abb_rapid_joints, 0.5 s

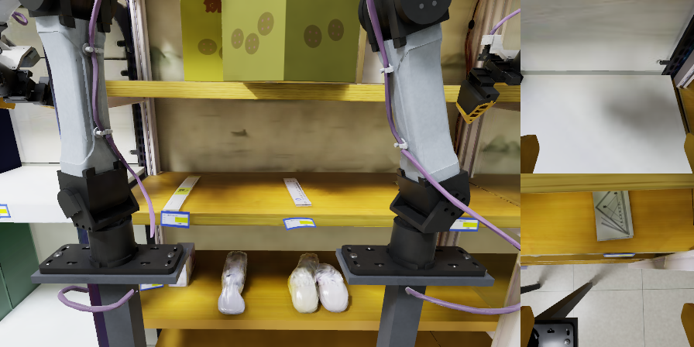R joints -80 70 73 -88 -29 -78, 112 -405 215, 49 1 -87, -1 -100 -1, 93. L joints 64 88 73 -40 49 47, 271 508 221, 84 1 -54, 2 -100 0, 93. Camera -412 4 272, 96 0 -29, 0 -100 0
T_ROB_R: MoveAbsJ [-79.7,69.8,72.8,-87.7,-28.8,-77.9], vmax, fine, tool0;
T_ROB_R: g_MoveTo 93.0;
T_ROB_L: MoveAbsJ [64.4,87.9,72.9,-40.0,48.8,47.3], vmax, fine, tool0;
T_ROB_L: g_MoveTo 93.0;

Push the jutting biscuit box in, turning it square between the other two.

T_ROB_R: MoveAbsJ [-79.6,65.3,72.8,-86.7,-31.9,-74.8], vmax, fine, tool0;
T_ROB_R: g_MoveTo 76.4;
T_ROB_L: MoveAbsJ [71.5,80.4,67.4,-46.0,48.8,57.0], vmax, fine, tool0;
